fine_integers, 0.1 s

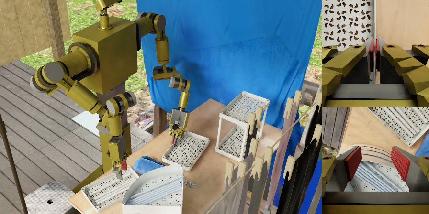R 420 -424 255, 4 2 -100, -31 95 1, 48. L 362 94 30, 4 -42 -90, -100 -8 0, 2. Camera 1217 -1297 1401, -46 68 -56, 83 56 0
41953,-42355,25520,-4882,30627,267,4806,36199,9391,3031,20656,-19003,4625,242

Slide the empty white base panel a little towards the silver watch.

41951,-42355,25517,-4882,30628,267,4982,35821,8901,2722,19340,-20135,4316,0
